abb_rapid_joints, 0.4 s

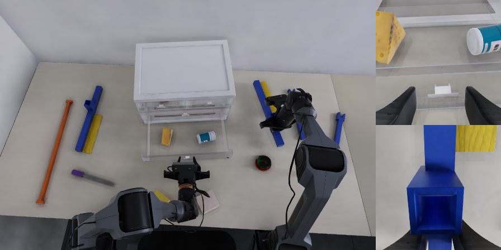R joints -12 123 -89 1 61 -21, 412 -336 54, 0 0 -100, 26 -97 0, 22. L joints -79 125 -51 -91 -59 25, 267 10 41, 87 5 -49, 5 -100 -1, 46. Camera 10 -6 937, 41 2 -91, 5 -100 0
T_ROB_R: MoveAbsJ [-12.5,122.5,-88.6,1.0,60.6,-20.9], vmax, fine, tool0;
T_ROB_R: g_MoveTo 22.1;
T_ROB_L: MoveAbsJ [-79.3,125.1,-51.4,-90.8,-59.0,25.2], vmax, fine, tool0;
T_ROB_L: g_MoveTo 46.3;

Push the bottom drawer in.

T_ROB_R: g_MoveTo 0.0;
T_ROB_L: MoveAbsJ [-68.2,127.1,-55.5,-81.0,-54.2,26.5], vmax, fine, tool0;
T_ROB_L: g_MoveTo 47.6;
